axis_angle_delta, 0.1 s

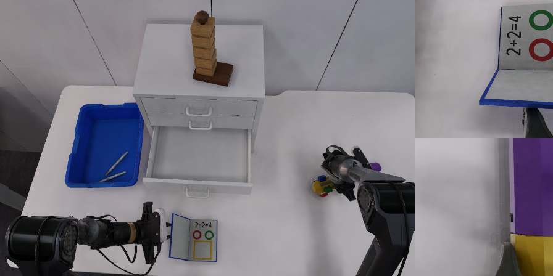R 357 -388 28, 14 -37 -92, -94 -34 0, 44. L 179 162 73, 20 -62 -76, -98 -11 -17, 24. Camera 1 7 1014, 46 4 -89, 2 -100 -4

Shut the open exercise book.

right position: 0.0 0.0 0.0; gripper: 0.0
left position: -0.2 -3.2 1.2; rotation: 0.57 0.13 0.81 1.3; gripper: 2.5
